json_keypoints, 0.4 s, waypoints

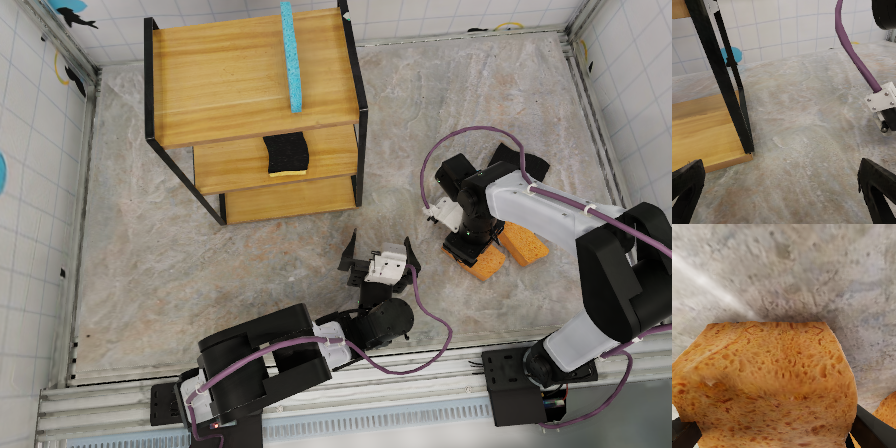R 232 -221 14, -15 -12 -98, 67 -74 -1, 57. L 251 -38 88, 96 -22 -16, -24 -97 -10, 95. Camera 28 58 873, 32 -2 -95, -9 -100 -1
{"right": {"points": [250.5, -206.4, 132.1, 206.3, -192.3, 14.9, 257.9, -249.8, 14.0]}, "left": {"points": [135.6, -11.7, 107.6, 237.5, -93.5, 82.3, 264.7, 17.8, 93.6]}}

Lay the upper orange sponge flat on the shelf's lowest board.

{"right": {"points": [247.3, -207.1, 139.7, 207.6, -199.2, 22.3, 250.9, -246.6, 22.0]}, "left": {"points": [133.7, -20.9, 102.1, 238.2, -99.9, 77.9, 261.8, 12.9, 88.4]}}
